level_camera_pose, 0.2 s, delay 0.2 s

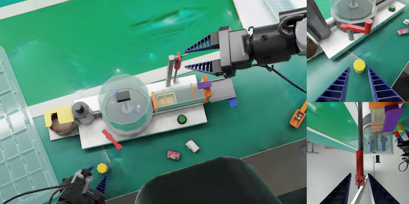R 86 878 312, -89 45 -3, 3 0 -100, 38. L -153 1069 46, 37 62 70, 89 0 -46, 41. Camera 1119, 0 97 23, 100 0 0
R522720328411545497503500400038 L462767261537562570589500454041

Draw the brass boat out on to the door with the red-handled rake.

R516722328411545498502500400000 L463773265536561570589500454000
